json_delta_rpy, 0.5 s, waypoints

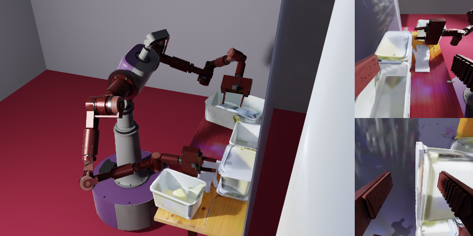R 632 -354 144, 100 4 1, 1 0 -100, 57. L 657 -13 310, -3 -87 -50, -100 3 0, 90. Base. Head -19 51. Camera 821 -1642 1311, -23 79 -56, 96 28 0

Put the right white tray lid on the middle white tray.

{"right": {"position": {"x": -30.4, "y": -1.9, "z": 60.8}, "rotation": {"roll": -0.4, "pitch": 0.2, "yaw": -0.1}, "grip": 1.00}, "left": {"rotation": {"roll": 0.0, "pitch": 0.0, "yaw": -0.1}, "grip": 0.99}, "base": {"forward": 0.0, "left": 0.0, "turn_left": -0.1}, "head": {"pan": 0.0, "tilt": -0.1}}
